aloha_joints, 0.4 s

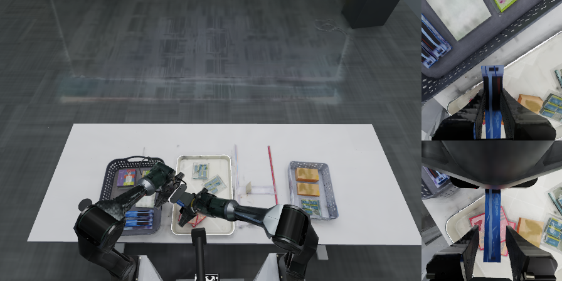R joints 66 102 -66 -10 33 15, 200 76 104, 25 35 -90, 82 -57 1, 37. L joints -31 94 -58 -1 56 -88, 247 145 97, 1 1 -100, 82 -57 0, 19. Camera -84 -18 1031, 54 0 -84, -1 -100 -1
[-0.545, 1.645, -1.006, -0.014, 0.976, -1.544, 0.19, 1.150, 1.789, -1.159, -0.176, 0.582, 0.254, 0.38]

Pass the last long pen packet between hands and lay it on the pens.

[-0.412, 1.627, -0.982, -0.029, 0.969, -1.434, 0.06, 1.125, 1.631, -1.002, -0.166, 0.588, 0.237, 0.39]
